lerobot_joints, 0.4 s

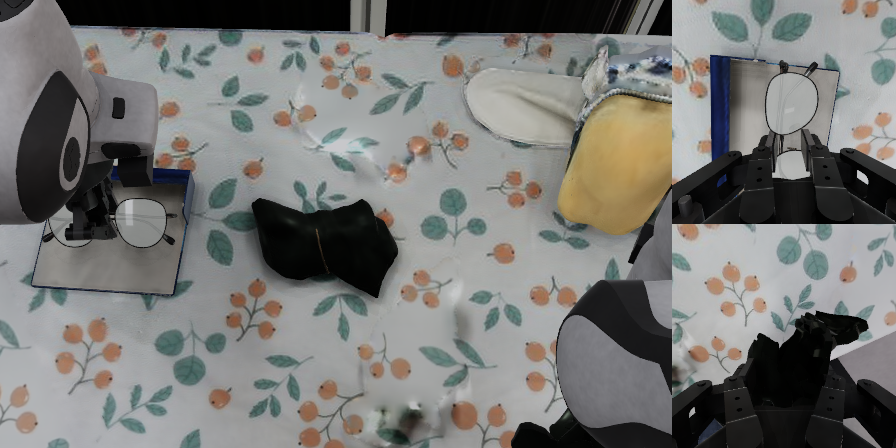R joints 14 -17 -14 -169 -6 141 -13, 278 -238 110, -19 0 -98, -44 -90 8, 49. L joints 5 12 -4 -142 2 154 41, 479 261 77, 0 0 -100, -100 -8 0, 22. Camera 79 10 847, 46 1 -89, 3 -100 0
{"right_j1.pos": 14.4, "right_j2.pos": -17.3, "right_j3.pos": -14.2, "right_j4.pos": -168.7, "right_j5.pos": -5.7, "right_j6.pos": 140.7, "right_j7.pos": -12.5, "right_grip.pos": 58, "left_j1.pos": 5.1, "left_j2.pos": 12.2, "left_j3.pos": -3.6, "left_j4.pos": -141.6, "left_j5.pos": 1.5, "left_j6.pos": 153.9, "left_j7.pos": 40.7, "left_grip.pos": 26}

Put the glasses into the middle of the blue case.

{"right_j1.pos": 14.0, "right_j2.pos": -12.3, "right_j3.pos": -14.8, "right_j4.pos": -168.5, "right_j5.pos": -5.4, "right_j6.pos": 144.9, "right_j7.pos": -10.3, "right_grip.pos": 12, "left_j1.pos": 5.6, "left_j2.pos": 13.8, "left_j3.pos": -3.4, "left_j4.pos": -140.7, "left_j5.pos": 1.8, "left_j6.pos": 154.3, "left_j7.pos": 42.2, "left_grip.pos": 26}
